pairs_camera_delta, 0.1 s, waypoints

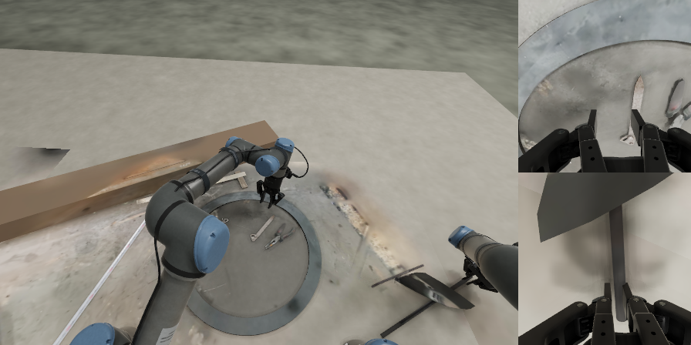R 833 430 939, -4 66 75, -37 -71 60, 14. L 31 140 1074, -22 81 54, 79 47 -38, 41. Camera 977, 3 -66 -75

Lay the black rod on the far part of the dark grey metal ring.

R: position x=+10 y=+15 z=-12 rotation rx=-0.2 ry=+2.7 rz=+3.0 grip=-13 | L: position x=+0 y=-1 z=+0 rotation rx=-0.1 ry=+0.1 rz=-0.4 grip=-1
